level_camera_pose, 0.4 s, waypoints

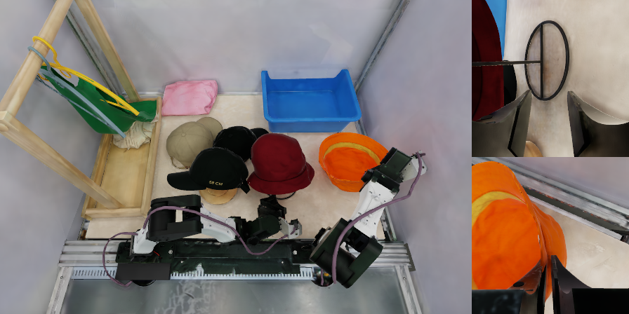R 473 838 393, 56 70 45, 39 26 -88, 5. L 124 928 335, 65 38 66, 12 81 -58, 39. Camera 983, -2 87 50, 100 2 0
R618709348556570545539526412005 L531732334565538566512581442039

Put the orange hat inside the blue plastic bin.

R619700354557560556540539417000 L531732334565538566512581442040
